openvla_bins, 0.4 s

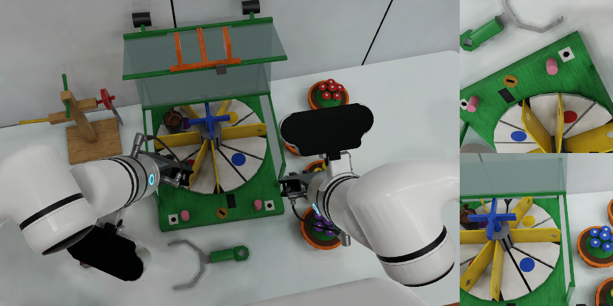R 108 38 671, -9 -7 99, 98 -16 8, 14. L -85 17 694, 22 -8 97, -92 -34 18, 19. Camera 782, 0 -43 -90

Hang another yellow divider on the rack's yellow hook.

128 128 128 128 128 128 61 135 127 132 127 124 126 74
